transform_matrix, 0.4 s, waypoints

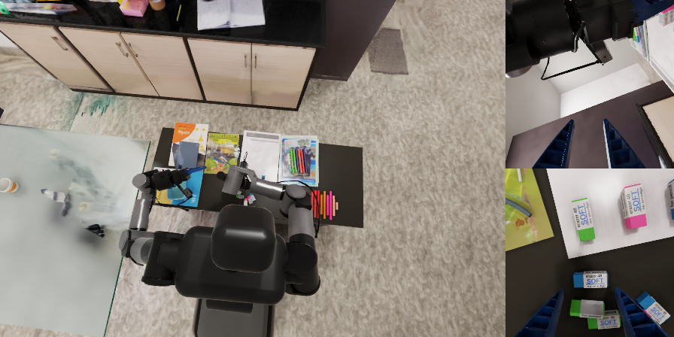R 342 38 51, 17 -3 -98, -20 -98 -1, 54. L 368 208 219, 37 -93 1, 36 13 -92, 29. Camera 63 -47 1266, 30 2 -95, 10 -100 1
right matrix: 0.966 -0.196 0.171 0.342 -0.194 -0.981 -0.026 0.038 0.173 -0.008 -0.985 0.051; gripper: 0.054
left matrix: -0.857 0.359 0.370 0.368 -0.345 0.134 -0.929 0.208 -0.383 -0.924 0.010 0.219; gripper: 0.029

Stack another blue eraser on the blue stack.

right matrix: 0.966 -0.198 0.167 0.346 -0.195 -0.980 -0.032 0.036 0.170 -0.002 -0.985 0.017
left matrix: -0.858 0.359 0.367 0.368 -0.344 0.131 -0.930 0.208 -0.382 -0.924 0.011 0.219; gripper: 0.030
